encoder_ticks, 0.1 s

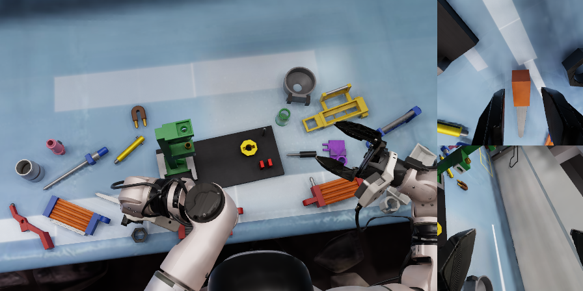R joints -11 -60 -2 19 26 -61 50, 278 -181 227, 52 85 -2, 42 -24 88, 83. L joints -105 -19 128 -17 -90 -59 10, 227 197 24, 8 17 -98, -92 39 0, 33. Camera 86 37 952, 28 -3 -96, -10 -100 0
1928,1368,2026,2264,2339,1348,2622,83,853,1836,3509,1849,1028,1374,2167,33

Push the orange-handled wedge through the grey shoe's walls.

1928,1368,2026,2264,2339,1348,2622,84,871,1841,3514,1866,1010,1384,2162,33
